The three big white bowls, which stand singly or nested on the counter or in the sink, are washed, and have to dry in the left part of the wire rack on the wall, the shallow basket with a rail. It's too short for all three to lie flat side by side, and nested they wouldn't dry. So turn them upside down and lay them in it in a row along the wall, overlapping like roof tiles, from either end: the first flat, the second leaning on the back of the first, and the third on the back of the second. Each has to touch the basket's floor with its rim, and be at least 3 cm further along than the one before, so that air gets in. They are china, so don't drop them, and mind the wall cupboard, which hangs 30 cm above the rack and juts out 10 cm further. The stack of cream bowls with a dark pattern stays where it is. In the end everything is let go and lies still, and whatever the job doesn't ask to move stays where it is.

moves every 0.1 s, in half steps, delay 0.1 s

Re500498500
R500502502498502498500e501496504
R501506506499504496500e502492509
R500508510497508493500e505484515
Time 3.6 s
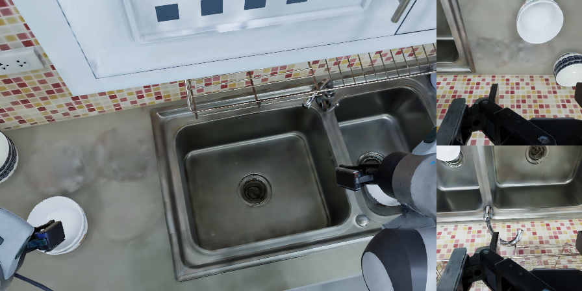C567 R568683315488588545402496482088e586640167 L418682286491588547402501479088e464640144

R501512515496512489500e505478524
R498512520495514485500e508470530
R492512527496516481500e512464539
R489510534498518479500e512458548
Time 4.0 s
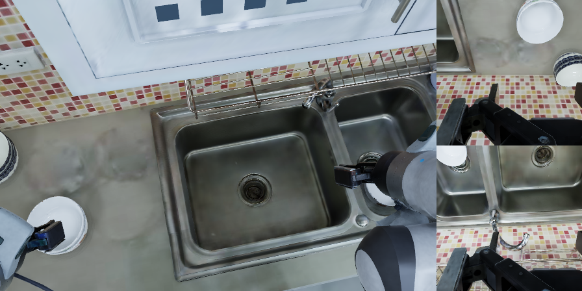C567 R569686316494590544401500487088e586638169 L418682286491588547402501479088e464640144

R485508540501520478500e513452556
R482506545501520478500e509448563
R477504550503520476500e508446569
R470502555507520475500e504444577
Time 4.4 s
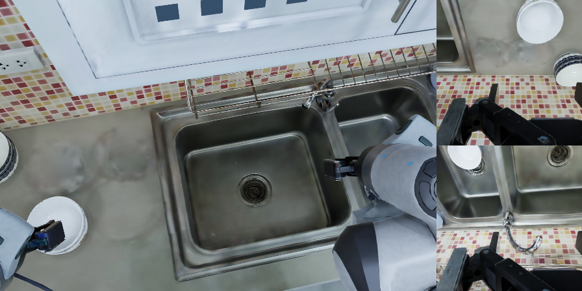C567 R568689320508590543401511496088e587633175 L418682286491588547402501479088e464640144

R461502559512518474500e499442582
R450502563516518475500e496444585
R441504565518514475500e491444590
R429504567521512476500e487446593
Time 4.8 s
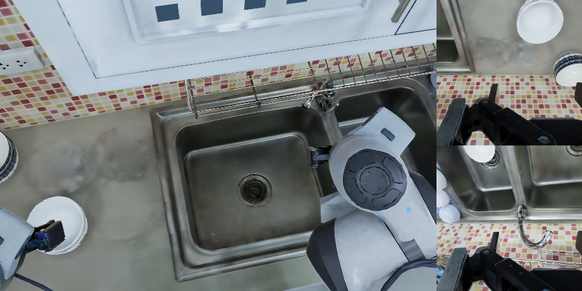C567 R564691327524586546403524506088e588627184 L418682286491588547402501479088e464640144

R416504568527508477500e479448598
R402506569531504480500e475452599
R386508566534500485500e469456600
R372512563535496489500e464460601
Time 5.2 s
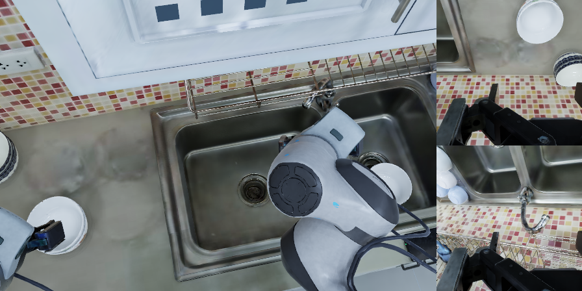C567 R553693335535575556407533514088e586620196 L418682286491588547402501479088e464640144

R359516556536492493500e459466600
R347520549537486500500e453470598
R334526539536482503500e449476598
R324534528535478509500e443480594
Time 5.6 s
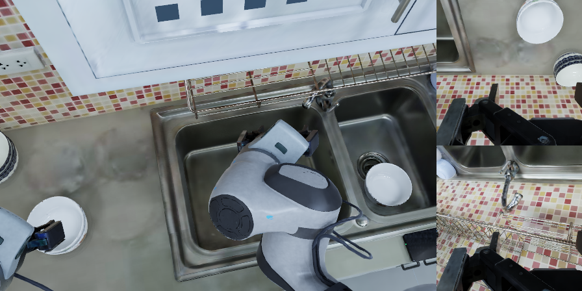C567 R534696342535563570407534515088e581615209 L418682286491588547402501479088e464640144

R317540515532474513500e440486592
R310546501529470516500e435490586
R306552488525468519500e432496582
R305558473521466525500e431500577
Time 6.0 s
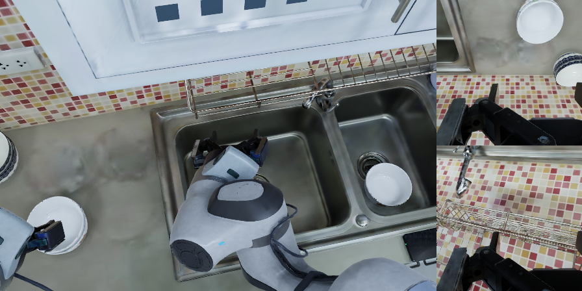C567 R508703343521552583404527507088e573613221 L418682286491588547402501479088e464640144

R308562460517464526500e430504571
R313566446512464529500e429508567
R320570433506464530500e428512560
R328570423502464531500e430514553
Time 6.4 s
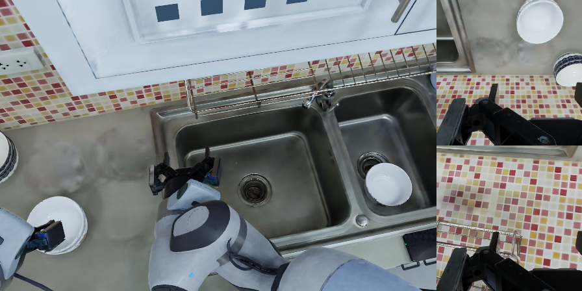C567 R481713335499546589401515491088e563614230 L418682286491588547402501479088e464640144

R338570415500464531500e431518547
R349568411496466530500e434518543
R362568406492468527500e437520538
R375564406491468525500e442520533
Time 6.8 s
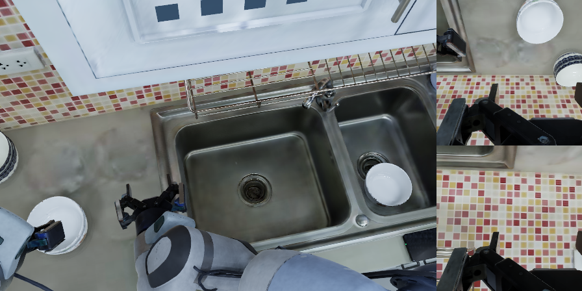C567 R459725322477545586404501473088e554616237 L418682286491588547402501479088e464640144

R389560407489470524500e445520527
R402554412489474522500e450520522
R415548419488478520500e457518518
R428538426488480516500e462516515
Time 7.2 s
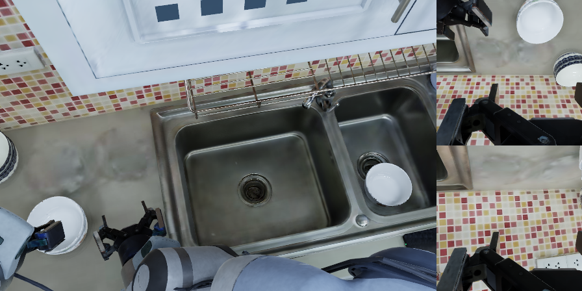C567 R444735308460547579409489460088e547618241 L418682286491588547402501479088e464640144

R439530438491484514500e471514512
R453520451493486513500e478510510
R464512466496490511500e485508505
R475504481496494507500e491504502
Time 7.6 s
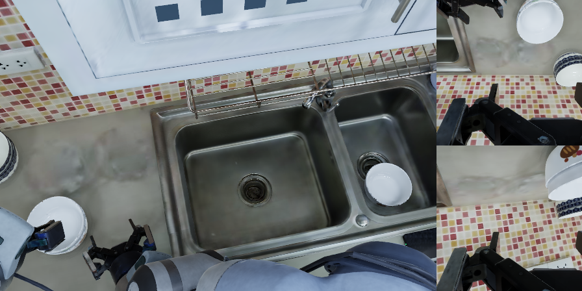C567 R437740299452548573413482455088e543620242 L418682286491588547402501479088e464640144

R482498490499496506500
R483494492499496506500
R485494495499496506500
R487494493499496504500
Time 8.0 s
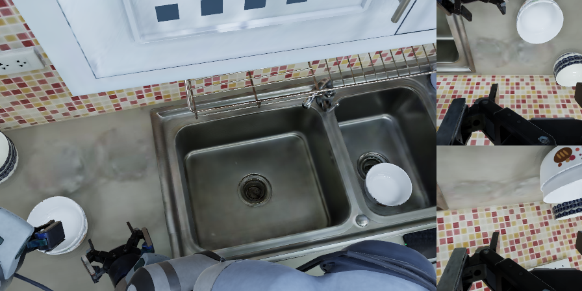C567 R436741298451548572413481454088e542621243 L418682286491588547402501479088e464640144

R487494495
R489496496
R493496496
hold
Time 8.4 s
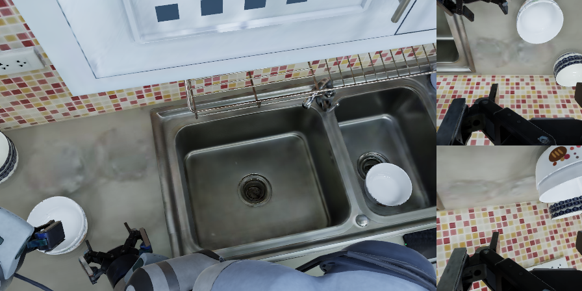C567 R435740297449548572414480453088e542621243 L418682286491588547402501479088e464640144

hold
hold
hold
R478512518500500500460
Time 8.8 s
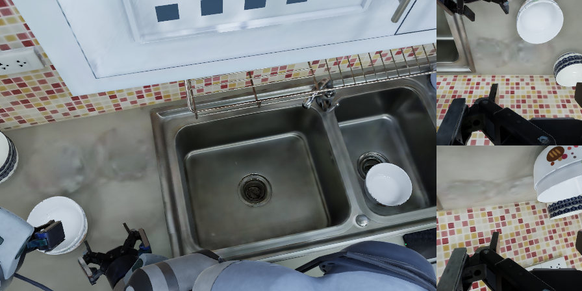C567 R435740297449548571414480453088e541621243 L418682286491588547402501479088e464640144

R454522533500500500460
R452524535500500500460
R440534543500500500470
R433540547500500498485
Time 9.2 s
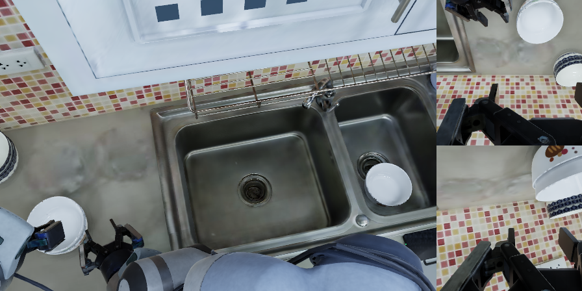C567 R430741301448547571415479452051e538623246 L418682286491588547402501479088e464640144

R442532541500500498494
R439534546e459548561
R438536552e459554567
R451528547
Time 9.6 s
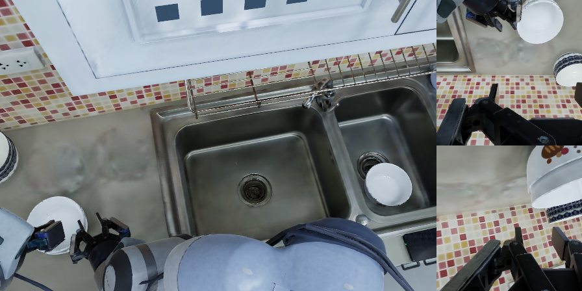C567 R422746306448548571415478453040e531629252 L418682286491588547402501479088e464640144

R452540551
R454552552
R463544539
R470540528e483548554
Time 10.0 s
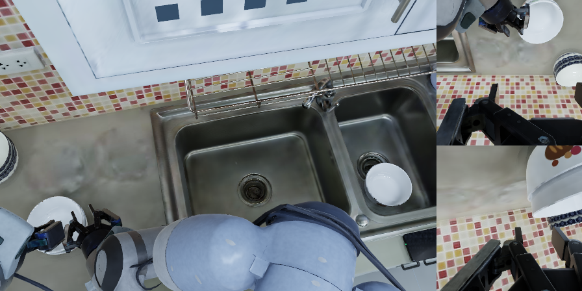C567 R415753313448548571415478453040e526636259 L418682286491588547402501479088e464640144

R477534522e489542551
R485522515
R489514514
R494504511
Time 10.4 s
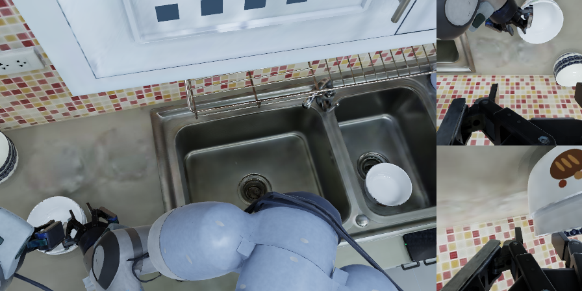C567 R412759315448548571415478453040e523641264 L418682286491588547402501479088e464640144

R494496507
R497490505
R499488504
R499490504505502497460
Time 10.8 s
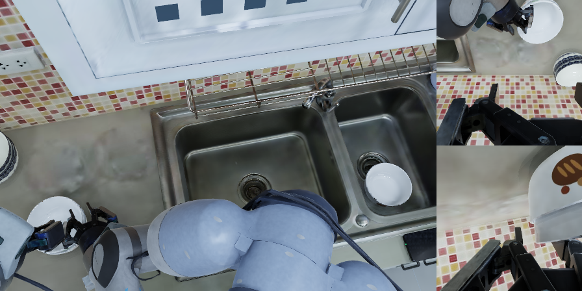C567 R412760316448548570415478453040e523643266 L418682286491588547402501479088e464640144

R501490504505502497460e511502517
R501492504502502498462e511502517
R505498503500502498477
R508504502498502498493
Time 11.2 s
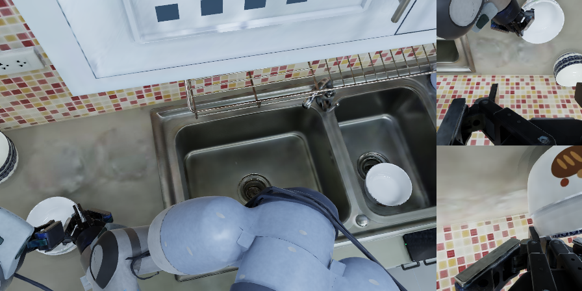C567 R411759316448547571415479452007e524643267 L418682286491588547402501479088e464640144

R506502501500502498494
R505502497500500500494
R505502497500500500494
R505502497
R505502497
R505502497
R505502497
R505486497
R505472497
R505448497
R505424497
R504404499e543448480
